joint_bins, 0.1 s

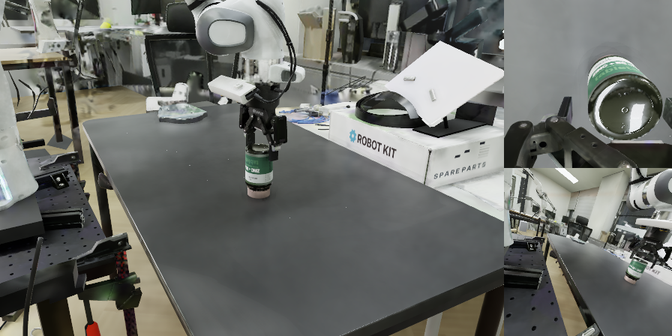R joints -10 21 -9 -127 8 148 -28, 518 -186 99, -1 0 -100, -4 100 0, 88. Camera 31 -950 435, 48 79 -38, 86 -52 0

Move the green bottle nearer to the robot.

128 129 128 128 128 129 128 255
